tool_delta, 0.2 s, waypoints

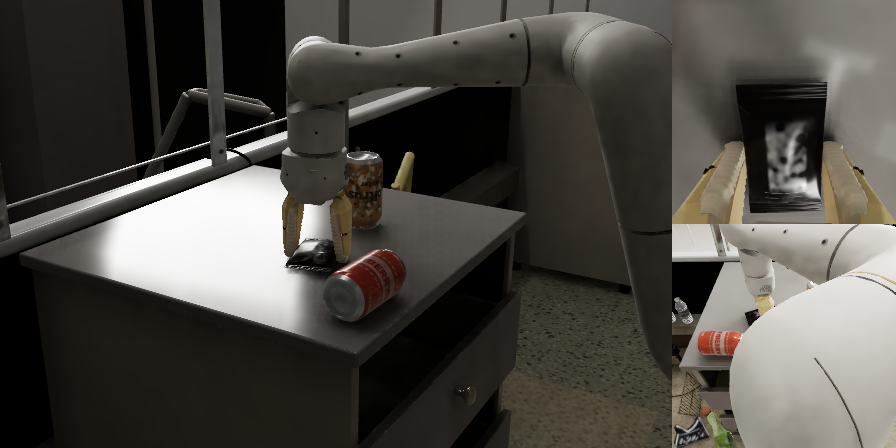R -29 436 1096, -1 100 0, -97 -1 25, 61. Camera 448, 0 34 94, 100 0 0

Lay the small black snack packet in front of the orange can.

R500499499500500500495
